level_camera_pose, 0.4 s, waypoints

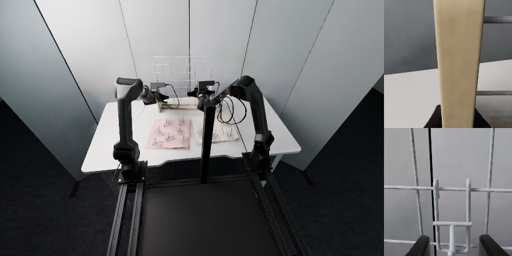R 50 579 957, -7 10 99, 100 -1 7, 29. L -226 670 994, 3 49 87, 100 -1 -2, 11. Camera 780, 0 70 72, 100 0 0
R513645489493510599600499507029 L443667498503549587600499498011

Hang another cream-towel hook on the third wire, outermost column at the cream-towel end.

R513645476484518597598511514030 L443667498502549587600499498000
